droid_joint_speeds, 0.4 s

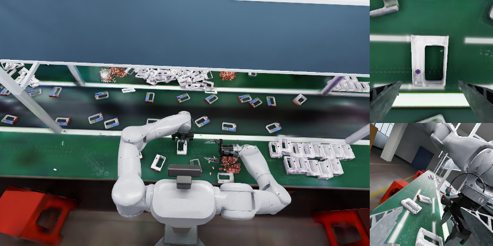R joints -79 -37 57 -81 46 -50 73, 328 -125 190, 0 100 0, 87 0 50, 82. L joints 15 -76 8 -69 21 -30 -72, 452 15 66, 2 1 -100, -3 100 1, 82. Camera -147 10 1258, 52 -1 -85, 3 -100 3

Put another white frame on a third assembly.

[0.00, 0.00, 0.00, 0.00, 0.00, 0.00, 0.00, 0.00, 0.15, -0.07, 0.02, 0.22, 0.18, -0.13, 0.21, 0.00]
